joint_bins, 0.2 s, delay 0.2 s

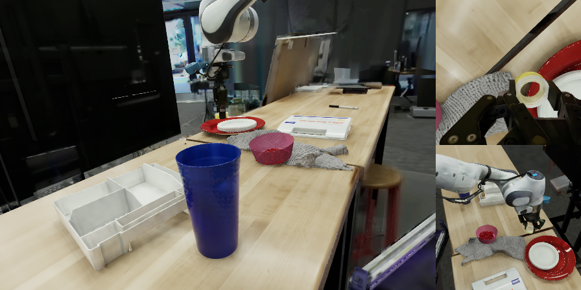R joints -2 23 18 -100 -9 122 132, 634 159 98, 1 0 -100, 93 -38 1, 45. Camera -65 588 268, 82 -47 -32, -52 -85 -8

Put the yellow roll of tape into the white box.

139 123 135 123 129 128 125 92
